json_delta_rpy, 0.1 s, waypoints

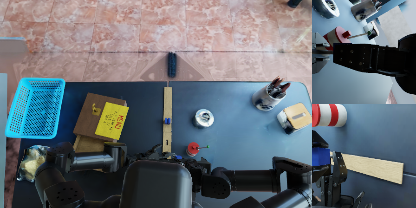R 261 -97 117, 47 28 -84, -17 96 22, 26. L 282 -78 77, 19 -95 -24, -90 -7 -42, 16. Camera 40 -1 1257, 40 2 -92, 8 -100 1

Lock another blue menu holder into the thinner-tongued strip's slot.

{"right": {"position": {"x": 0.2, "y": -0.7, "z": 0.1}, "rotation": {"roll": 0.7, "pitch": 0.0, "yaw": 0.2}, "grip": 0.00}, "left": {"position": {"x": -0.2, "y": 0.6, "z": 0.1}, "rotation": {"roll": 0.1, "pitch": 0.0, "yaw": 0.0}, "grip": 0.19}}
